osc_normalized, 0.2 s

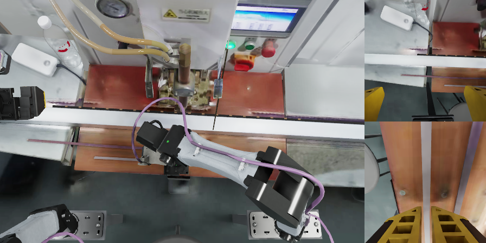R 180 1 15, 1 1 -100, 100 -5 1, 6. L 270 347 296, 46 -1 -89, -1 -100 1, 93. Camera 37 -8 877, 30 -1 -95, 0 -100 1

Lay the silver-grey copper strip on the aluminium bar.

[0.009, 0.134, -0.018, 0.005, -0.003, 0.003, 1.00, 0.000, 0.000, 0.000, 0.000, 0.000, 0.000, -1.00]
